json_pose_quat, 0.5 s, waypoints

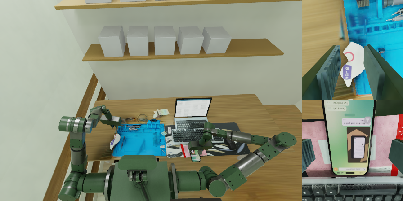R 227 -400 73, 0 1 -100, -1 100 1, 85. L 422 265 127, 1 1 -100, -14 -99 -1, 27. Camera -78 -70 1114, 62 1 -78, -1 -100 -3
{"right": {"position": [0.227, -0.400, 0.073], "rotation": [0.000, 0.007, -1.000, -0.004], "gripper": 0.085}, "left": {"position": [0.422, 0.265, 0.127], "rotation": [0.004, -0.997, 0.072, -0.004], "gripper": 0.027}}

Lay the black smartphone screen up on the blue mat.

{"right": {"position": [0.228, -0.404, 0.028], "rotation": [0.001, 0.005, -1.000, -0.005], "gripper": 0.086}, "left": {"gripper": 0.026}}
